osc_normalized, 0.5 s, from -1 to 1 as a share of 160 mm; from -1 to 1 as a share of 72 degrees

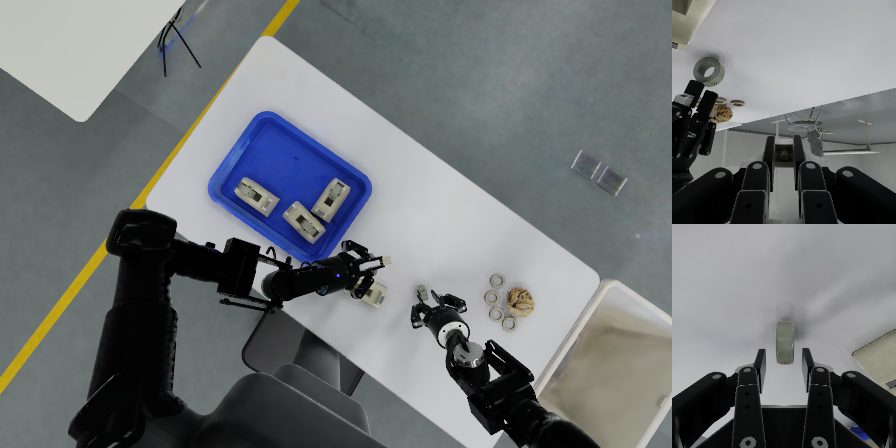R 308 -136 56, 21 27 -94, -80 61 0, 36. L 310 33 149, 58 -58 -57, 71 71 0, 17. Camera 306 148 1003, 3 2 -100, 56 -83 0

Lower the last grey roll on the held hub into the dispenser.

[0.004, 0.007, -0.020, 0.000, 0.000, 0.000, 0.18, 0.000, 0.000, 0.000, 0.000, 0.000, 0.000, 0.70]
